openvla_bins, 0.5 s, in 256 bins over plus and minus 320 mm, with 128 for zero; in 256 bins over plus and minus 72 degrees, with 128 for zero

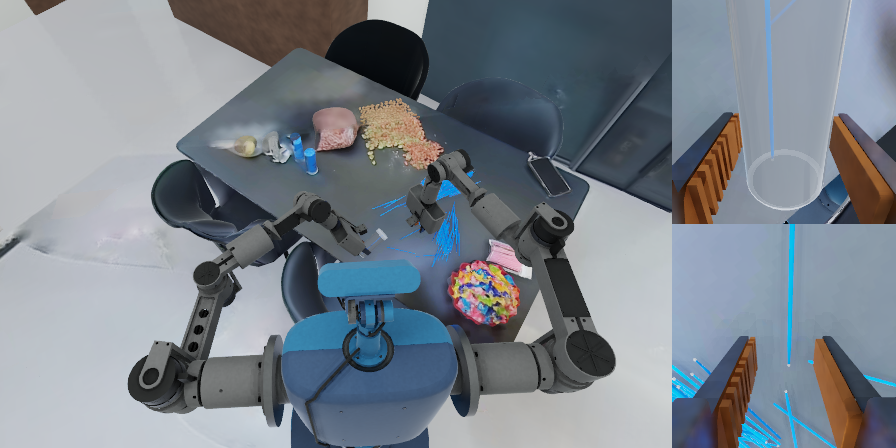R 280 7 1240, 4 50 87, -48 -75 45, 25. L 90 74 1181, 61 46 65, 34 59 -74, 38. Camera 1114, -2 -51 -86

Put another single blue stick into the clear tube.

129 128 129 128 127 129 89 128 128 128 128 128 128 96
